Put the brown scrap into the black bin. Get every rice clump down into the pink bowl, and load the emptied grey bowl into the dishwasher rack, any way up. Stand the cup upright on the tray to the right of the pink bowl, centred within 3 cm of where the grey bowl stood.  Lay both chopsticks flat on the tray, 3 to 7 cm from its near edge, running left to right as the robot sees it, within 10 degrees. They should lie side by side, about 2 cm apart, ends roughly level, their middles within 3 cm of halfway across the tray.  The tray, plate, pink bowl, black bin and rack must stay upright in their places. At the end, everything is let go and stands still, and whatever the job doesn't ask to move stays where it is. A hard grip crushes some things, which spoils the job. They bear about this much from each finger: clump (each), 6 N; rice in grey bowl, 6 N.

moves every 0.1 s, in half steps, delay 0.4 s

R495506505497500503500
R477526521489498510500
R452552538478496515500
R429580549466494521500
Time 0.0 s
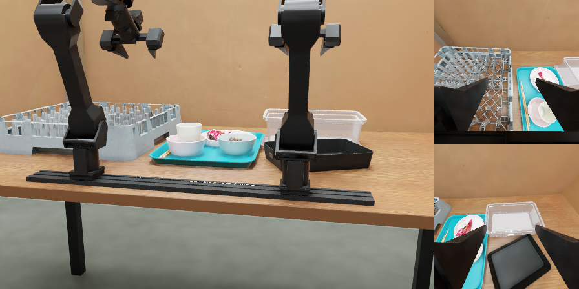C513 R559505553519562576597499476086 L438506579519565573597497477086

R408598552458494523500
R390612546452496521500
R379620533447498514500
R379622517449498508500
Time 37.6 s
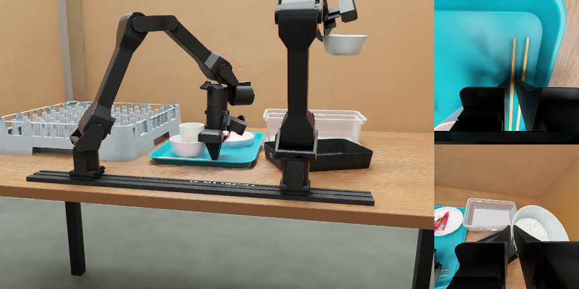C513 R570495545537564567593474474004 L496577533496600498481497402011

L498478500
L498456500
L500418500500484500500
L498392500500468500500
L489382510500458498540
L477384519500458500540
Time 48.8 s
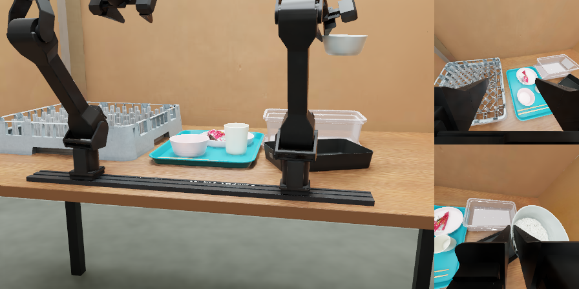C513 R570495545537564567593474474003 L442482551531556577593501462085

R472510532506494508496
R442524564510490517496
R407538589514484526496
R371550601515478532496
R332560602513474540496
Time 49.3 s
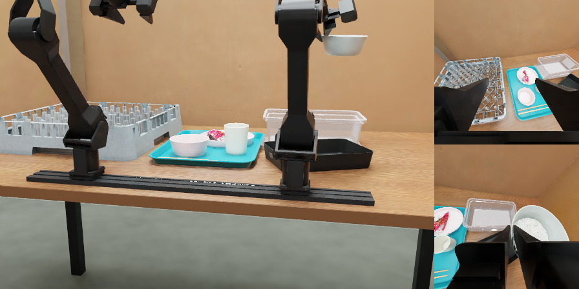C513 R570495546536563568593475474003 L442482552530556577593501463085

R298568588512472546496
R274576562506470551496
R257580529502470552496
R251580495496468552497
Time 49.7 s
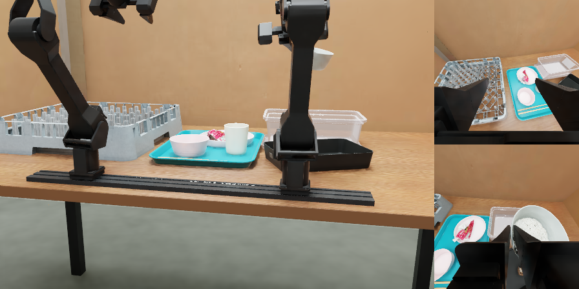C513 R548503563516561577599495484003 L442482552531556577593501463085

R261580460490468551497
R285574435485470546497
R316568418483474537497
R353556416485478529497
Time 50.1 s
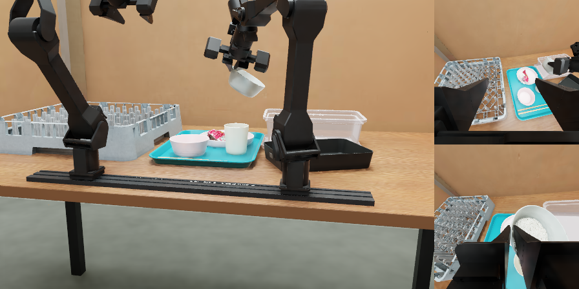C513 R502519573479558579596529504003 L442482552531556577593501463085

R395542430487484522497
R441526455490490514497
R477510482497496505497
R497502497
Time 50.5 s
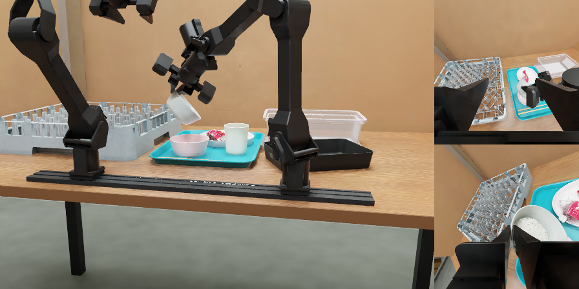C513 R461533559448554566581556517003 L442482552531556577593501463085

hold
hold
hold
hold
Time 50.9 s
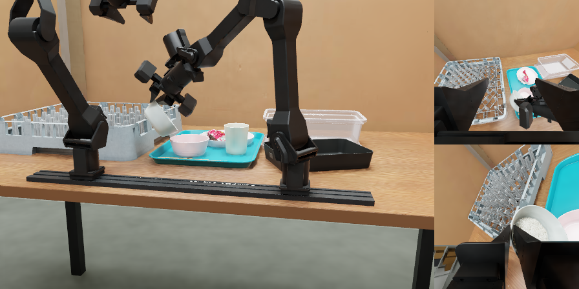C513 R450538551440553560575564519003 L442482552531556577593501463085

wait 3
R507502512494508509497
R513502522490516516497
R515500522490518516497
R516502520490518518497
R518500521489520522497
R513504513490514516497
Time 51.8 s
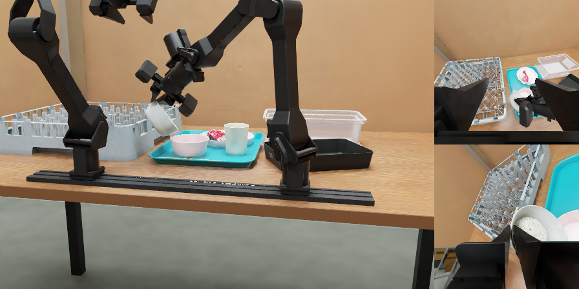C513 R451538553441552561574566515003 L442482552531556577593501463085

R514502511490512516497
R519502515489516520497
R516502512490514516497
R516498510492514519497
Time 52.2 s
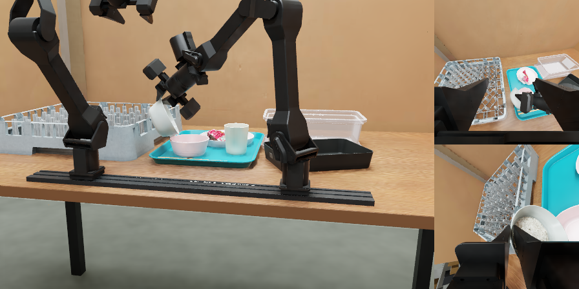C513 R454537557442549565565576500003 L442482552531556577593501463085

R522496513493516523497
R518496510493514519497
R517498508493512519497
R520498509493514523497
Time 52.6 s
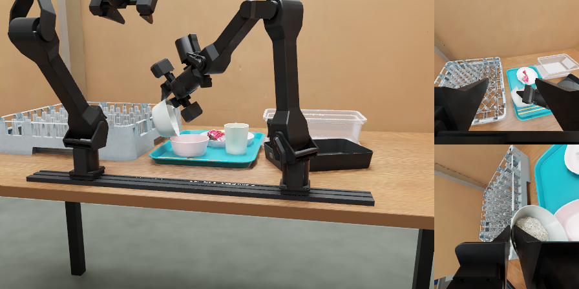C513 R457538559443547568556582489003 L442482552531556577593501463085

R519500507492512519497
R521500507492512519497
R523502507493514523497
R519504505493512519497
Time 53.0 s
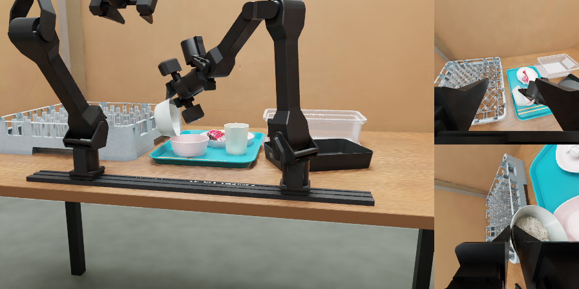C513 R461537562444543571543588480003 L442482552531556577593501463085

R521502505493512521497
R524502504492514525497
R521502505495512521497
R520502503495510521497
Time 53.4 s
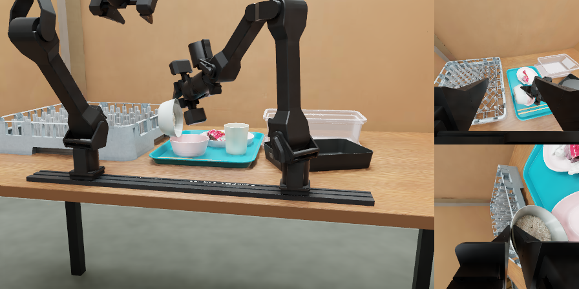C513 R466537564446539575527592471003 L442482552531556577593501463085

R524502502494512523497
R520502501493510519497
R521498499495510521497
R525498500494512527497
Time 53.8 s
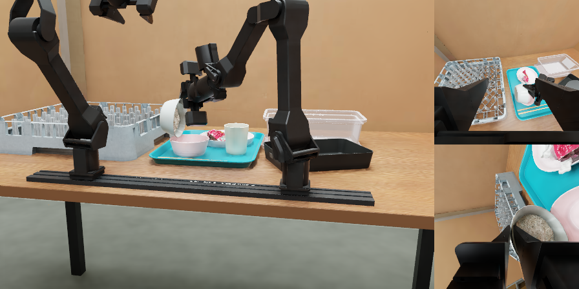C513 R470538565447534578511594466003 L442482552531556577593501463085

R520500501495510521497
R519500498495508521497
R523498497494510525497
R517490498495508519497
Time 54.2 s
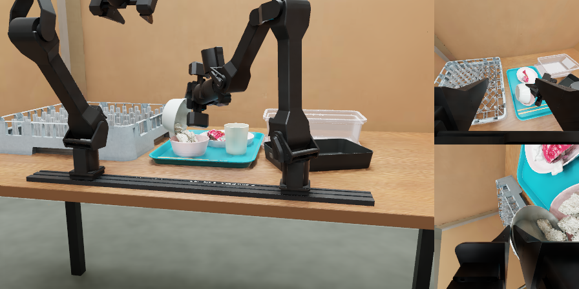C513 R474538565449529581494593463003 L442482552531556577593501463085

R506480499498502508497
R500468498
R499456498
R482442488500496500497
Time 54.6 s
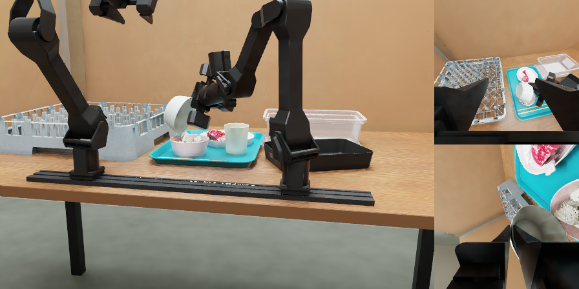C513 R479537565450524583476588460003 L442482552531556577593501463085

R466432478498490500497
R473458483498492500497
R491486496
hold
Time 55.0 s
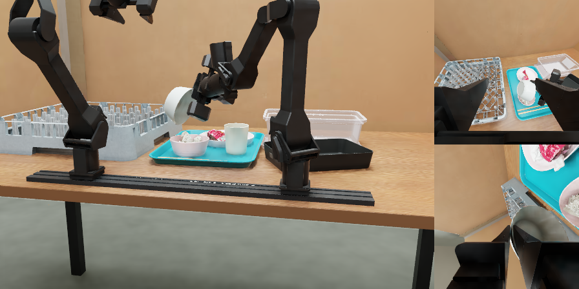C513 R479529565450523583474588460003 L442482552531556577593501463085

hold
hold
hold
R495498505500498502497
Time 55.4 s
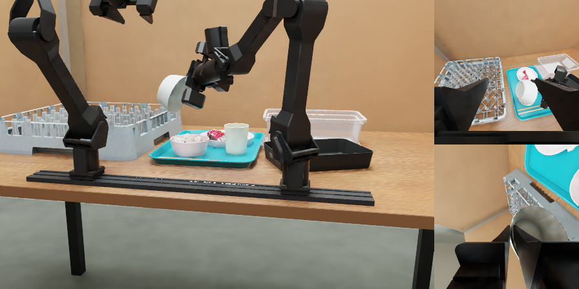C513 R475522562447523581476588459003 L442482552531556577593501463085

R475494517500494508497
R451490534498488516497
R429488549496484524497
R412492557496478528497
R405498562497476528497
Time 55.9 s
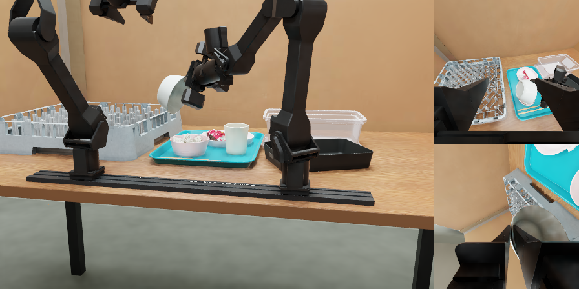C513 R474522563446523581476588459003 L442482552531556577593501463085

R405510562496474528497
R411522555494474527497
R422528545494474525497
R434532534495476519497
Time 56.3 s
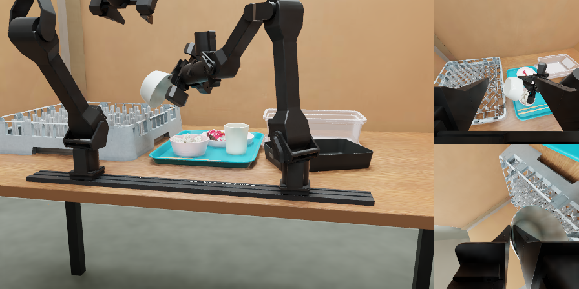C513 R459521573434515574467582453003 L442482552531556577593501463085

R453528524497482514497
R472518514498490508497
R488508505
hold
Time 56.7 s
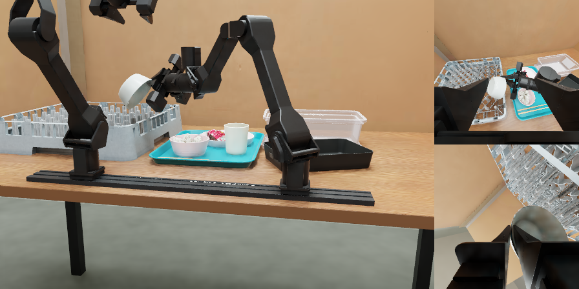C513 R442526583421505560462573443003 L442482552531556577593501463085

hold
hold
hold
R503512497
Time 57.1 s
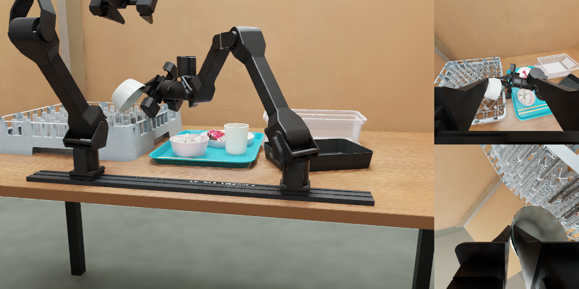C513 R437530586417502555462570440003 L442482552531556577593501463085

R503524495
R503526495
R501524496
R500526498
R499530498
R500532502
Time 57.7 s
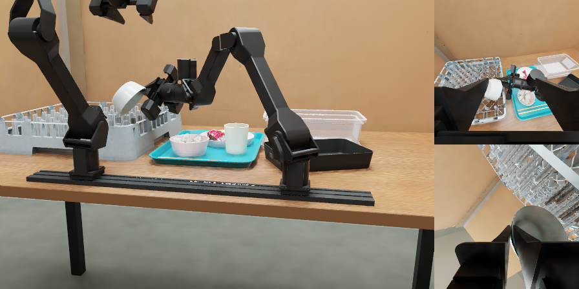C513 R437533585417502555462570440003 L442482552531556577593501463085

R500528500
R502526499
R504528499
R506530499
